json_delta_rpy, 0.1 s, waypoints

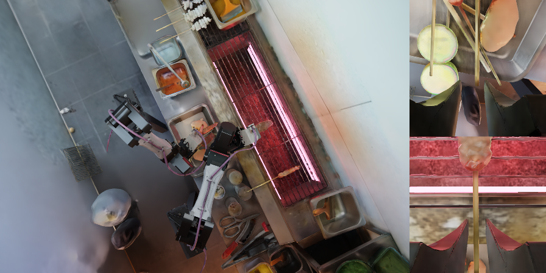R 377 -10 244, 74 0 -67, 1 -100 1, 20. L 125 20 89, 36 -6 -93, 33 -93 19, 28. Camera 221 12 1364, 2 4 -100, 91 -42 0

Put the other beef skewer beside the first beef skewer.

{"right": {"position": {"x": 0.4, "y": 1.1, "z": 5.2}, "rotation": {"roll": 0.4, "pitch": -0.1, "yaw": -0.2}, "grip": 0.31}, "left": {"position": {"x": 0.4, "y": -12.0, "z": -31.7}, "rotation": {"roll": -0.2, "pitch": 0.3, "yaw": -0.8}, "grip": 0.31}}
